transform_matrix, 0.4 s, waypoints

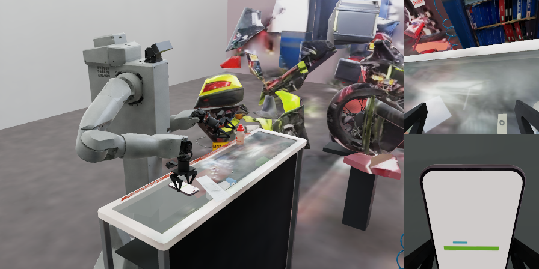R 361 -248 15, -1 -1 -100, 37 93 -1, 75. L 450 247 138, 93 1 -36, -11 -95 -30, 89. Camera 973 -1649 837, -33 88 -34, 94 35 0
right matrix: -0.928 0.371 -0.010 0.361 0.371 0.928 -0.010 -0.248 0.005 -0.013 -1.000 0.015; gripper: 0.075
left matrix: 0.348 -0.107 0.932 0.450 -0.314 -0.949 0.008 0.247 0.884 -0.295 -0.364 0.138; gripper: 0.089

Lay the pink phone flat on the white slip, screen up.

right matrix: -0.929 0.370 0.006 0.363 0.370 0.929 -0.014 -0.248 -0.011 -0.011 -1.000 0.041; gripper: 0.069
left matrix: 0.348 -0.107 0.932 0.452 -0.314 -0.949 0.008 0.247 0.884 -0.295 -0.364 0.139
